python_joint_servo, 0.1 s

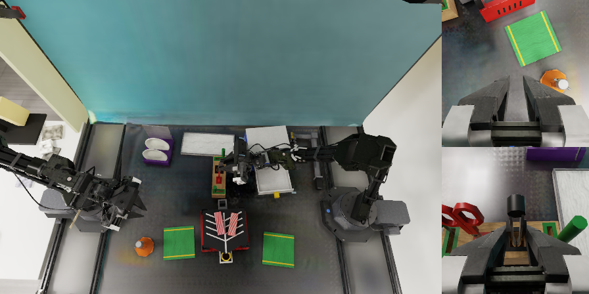R joints -27 17 34 -55 -28 38, 153 11 87, 0 85 -52, 100 0 -1, 17. L joints -16 -51 53 1 53 -1, -59 251 213, -15 -55 -82, -97 26 0, 14. Camera -232 8 1034, 44 1 -90, 4 -100 1
right.servo_j([-0.463, 0.293, 0.593, -0.962, -0.486, 0.656])
right.gripper.move(0.017)
left.servo_j([-0.284, -0.887, 0.922, 0.009, 0.923, -0.014])
left.gripper.move(0.014)

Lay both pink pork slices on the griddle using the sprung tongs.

right.servo_j([-0.465, 0.311, 0.600, -0.931, -0.504, 0.621])
right.gripper.move(0.002)
left.gripper.move(0.015)
